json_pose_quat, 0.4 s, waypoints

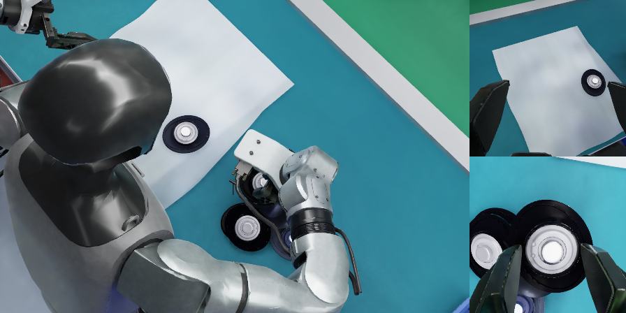R 238 -45 67, -13 38 -91, 95 31 -1, 44. L 153 279 237, 75 -32 -58, -36 -93 5, 82. Camera -51 -319 1230, 22 27 -94, 78 -63 0
{"right": {"position": [0.238, -0.045, 0.067], "rotation": [0.171, -0.577, -0.790, -0.118], "gripper": 0.044}, "left": {"position": [0.153, 0.279, 0.237], "rotation": [0.107, 0.877, -0.151, 0.444], "gripper": 0.082}}

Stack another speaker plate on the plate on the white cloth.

{"right": {"position": [0.213, 0.071, 0.055], "rotation": [0.156, -0.567, -0.802, -0.106], "gripper": 0.029}}
